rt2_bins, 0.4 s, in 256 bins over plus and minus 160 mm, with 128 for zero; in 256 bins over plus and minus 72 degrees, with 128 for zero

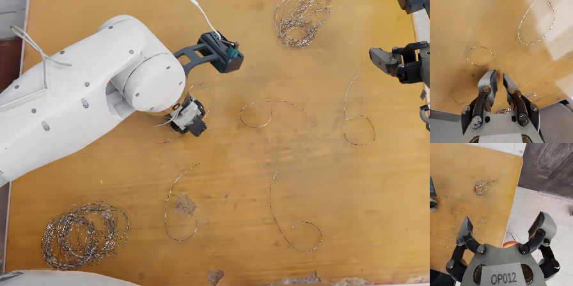R 454 -346 173, 77 20 -60, 26 -97 1, 126. L 432 -19 18, 7 -8 -99, -78 -62 0, 12. Camera 76 -198 851, 35 16 -92, -3 -98 -19

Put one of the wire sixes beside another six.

0 128 128 128 128 128 128 0 128 128 123 128 128 128 232
